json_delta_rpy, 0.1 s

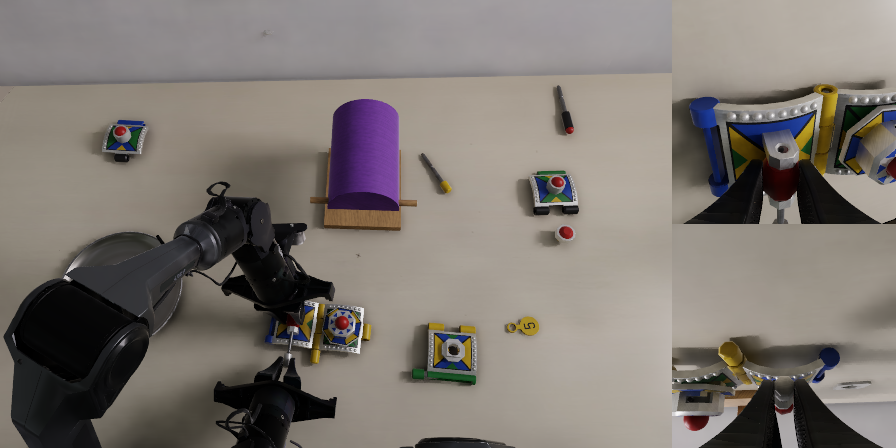R 166 96 48, 72 -8 -69, 12 99 1, 11. L 248 90 48, -27 -22 -94, -13 -96 26, 19. Camera 10 -1 872, 43 3 -90, 1 -100 -3

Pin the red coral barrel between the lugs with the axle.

{"right": {"position": {"x": 1.6, "y": -0.1, "z": -0.1}, "grip": 0.00}, "left": {"position": {"x": -0.1, "y": -0.5, "z": 0.6}, "rotation": {"roll": 3.4, "pitch": -0.6, "yaw": 0.2}, "grip": 0.00}}
